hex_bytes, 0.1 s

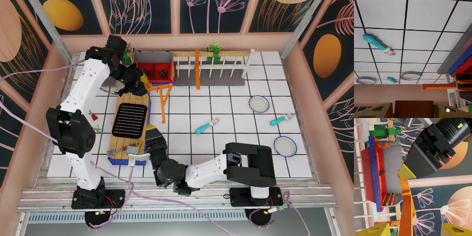R -92 719 350, -30 -8 95, 5 -100 -7, 37. L -121 726 538, 61 79 11, -12 -4 99, 26. Camera 945, 0 88 48, 100 0 0

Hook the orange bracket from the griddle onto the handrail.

7B67C282681C7AA7B19C2800800800800800800DC4
